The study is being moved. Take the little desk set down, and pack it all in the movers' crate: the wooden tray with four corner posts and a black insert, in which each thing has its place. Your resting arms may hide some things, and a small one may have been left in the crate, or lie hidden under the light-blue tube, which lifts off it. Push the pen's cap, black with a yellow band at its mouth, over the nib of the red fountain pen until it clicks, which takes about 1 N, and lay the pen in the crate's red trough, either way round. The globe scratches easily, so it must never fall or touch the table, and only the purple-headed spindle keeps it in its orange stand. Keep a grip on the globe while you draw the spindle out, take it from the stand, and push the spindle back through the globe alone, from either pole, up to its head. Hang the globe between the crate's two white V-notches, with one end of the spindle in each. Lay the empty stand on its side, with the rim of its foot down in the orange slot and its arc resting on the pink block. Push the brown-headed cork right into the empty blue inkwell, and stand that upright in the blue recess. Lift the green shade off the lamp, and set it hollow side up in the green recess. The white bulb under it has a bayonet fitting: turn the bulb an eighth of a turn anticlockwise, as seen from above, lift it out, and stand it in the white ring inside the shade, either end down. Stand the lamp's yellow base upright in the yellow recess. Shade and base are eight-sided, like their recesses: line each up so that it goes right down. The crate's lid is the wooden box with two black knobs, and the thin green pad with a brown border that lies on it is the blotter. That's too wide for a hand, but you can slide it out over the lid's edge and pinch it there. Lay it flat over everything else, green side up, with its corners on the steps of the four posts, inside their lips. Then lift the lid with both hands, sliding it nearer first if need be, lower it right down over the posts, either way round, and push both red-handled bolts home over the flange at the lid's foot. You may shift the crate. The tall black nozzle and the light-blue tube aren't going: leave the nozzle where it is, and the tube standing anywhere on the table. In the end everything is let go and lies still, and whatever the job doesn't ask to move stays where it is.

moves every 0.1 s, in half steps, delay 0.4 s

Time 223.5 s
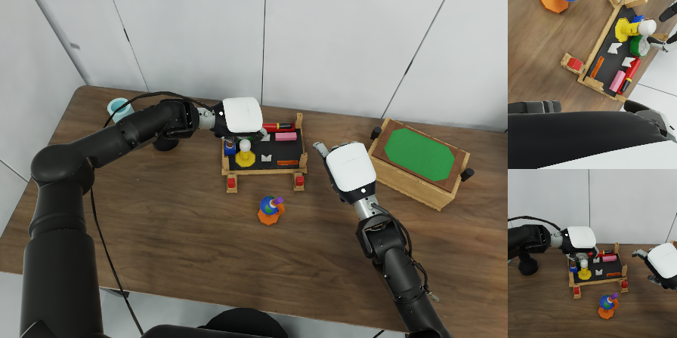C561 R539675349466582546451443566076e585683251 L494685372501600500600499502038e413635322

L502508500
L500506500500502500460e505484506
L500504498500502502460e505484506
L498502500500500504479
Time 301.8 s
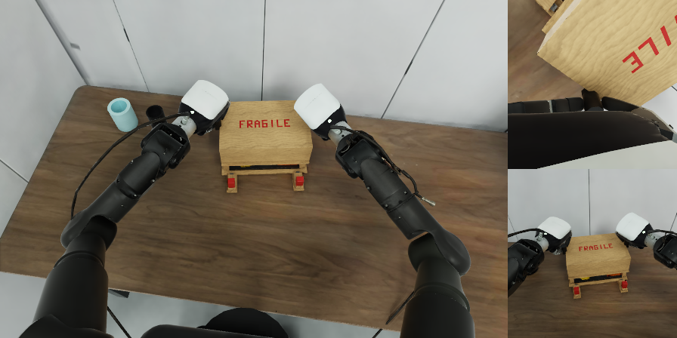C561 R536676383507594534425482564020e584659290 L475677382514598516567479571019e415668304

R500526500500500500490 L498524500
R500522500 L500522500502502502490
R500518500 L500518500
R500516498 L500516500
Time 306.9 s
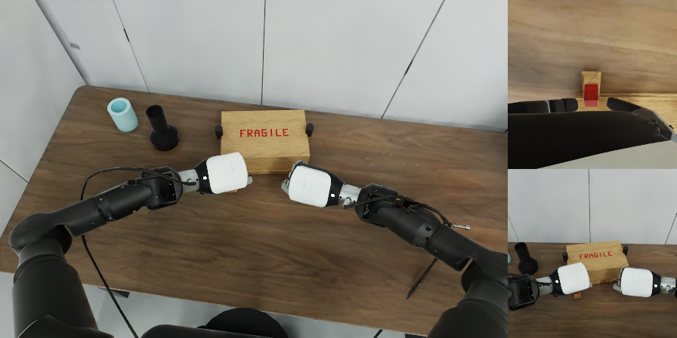C561 R529697349499586550400500497034e603652279 L485697349500597525600499501033e397660300

R497518508 L498522500
R496510504 L496510504
R496504502500500500467 L498502504502500502466
R496500500500500500467 L500500502502500502466
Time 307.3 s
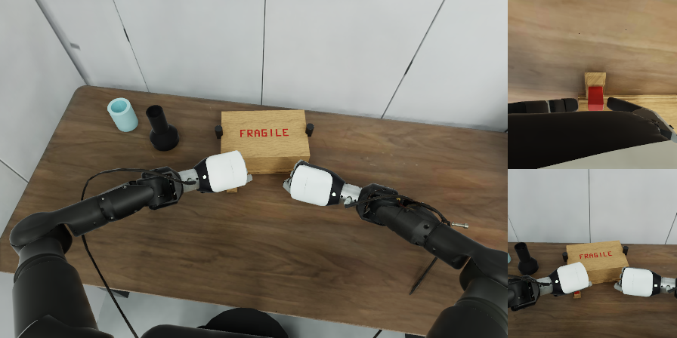C561 R530700351499586551400501497034e602651280 L485701350501597525600498502033e397659300

R498502500500500498488 L500500500502500500489
R498502500500500498488 L500498502502500500488
R498500500500500500488 L500500502502500500488e498492504
R498504502 L500502502
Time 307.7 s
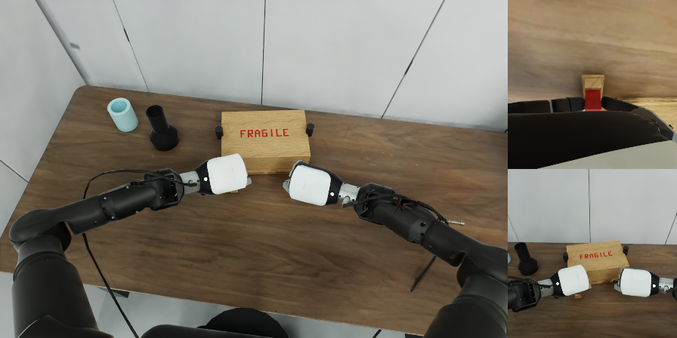C561 R530701352499586550400500497018e601651281 L485702351501597525600499502016e397658301

R500508502 L498504504
R498506504 L499504506
R499508506 L499504508
R499506506 L499504508
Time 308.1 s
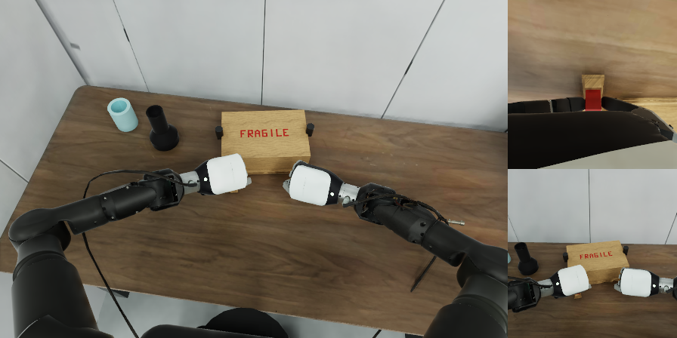C561 R530701352499586550400500497018e601651281 L485702351501597525600498502017e397658301

R497506506e495490513 L497506508e502484514
R496506504e495490513 L497504508e502482514
R498506502 L497504506
R498506500 L498504504
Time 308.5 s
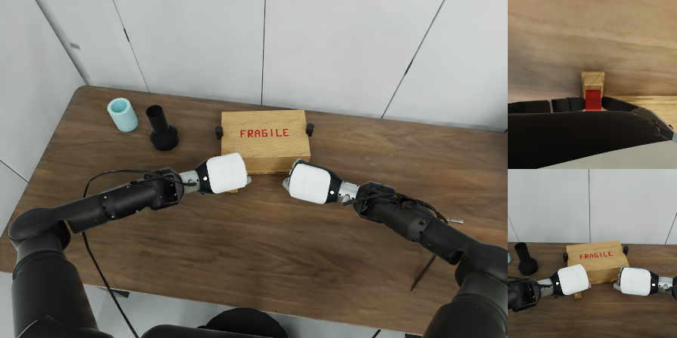C561 R530701353499586551400500497018e601651282 L485702352502597526600498502017e397657302

R498506498 L498504502
R498506498 L498504502
R498506498 L498504502
R498506498 L498504502
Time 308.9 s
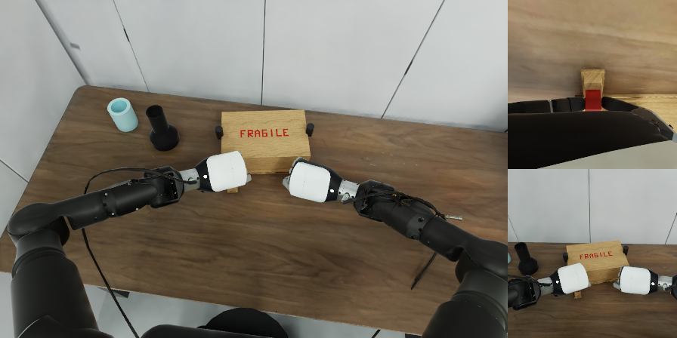C561 R530701354498586551400500497019e600650283 L485702353501596526600498502017e397656303

R498506498 L498504502
R498506498 L498504502
R498506498 L498504502
R498506498 L498504502
R498506498 L498504502
R498506498498500498531 L498504502498500500531
R498506498498500498531 L498504502498500500531
R498506500500500500517 L498504502498498502517
R498504500500500500505 L500502498498500500506
L502502496
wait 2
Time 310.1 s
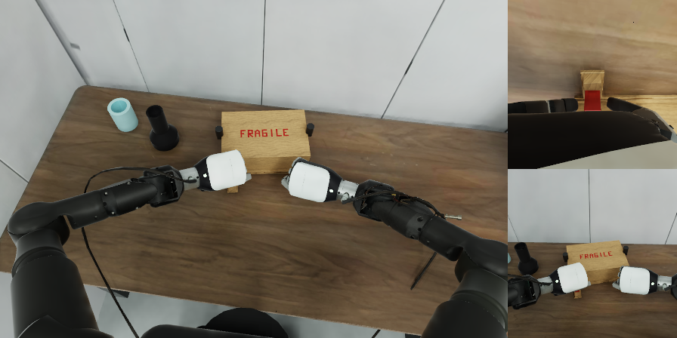C561 R529701354499586551400500497035e600650283 L484702354501596526600499502033e397655303

R501474494 L499474494500498498500
R503448488 L501448490502498496500
R512422464499508508500 L500428482503482473500
R525406451500516514500 L496418480501464454500
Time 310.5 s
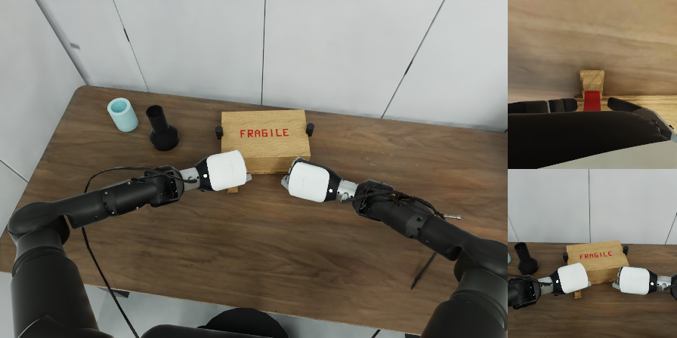C561 R529702355499586551400500497036e601649283 L484703354501597526600499502034e397655303

R529412434501508510500 L482432468495456442500
R532428428 L477450456491454439500
R529446438502496496500 L475460455490458445500
R525452451503492490500 L477462454490464451500e517594387
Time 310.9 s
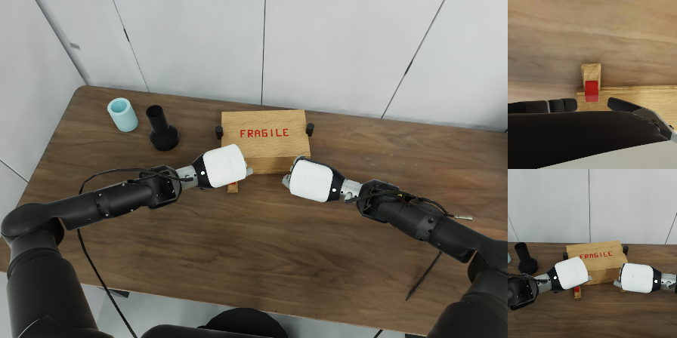C561 R530692350498587549400497501036e605645280 L485691353511595528598486511034e394656301

R518466468503492490500 L486470463494474462500e527586402
R512474479503494492500 L489484473495480472500
R507486491502496496500 L494498485494490487500
R504494498 L497498492497496494500e510516479
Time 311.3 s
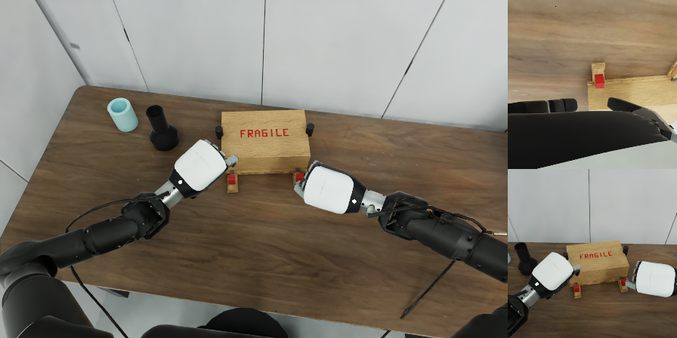C561 R535679338497587550400496501036e615637271 L481679347537587532579452539034e391666286

R502498502 Le507510487
hold
hold
hold
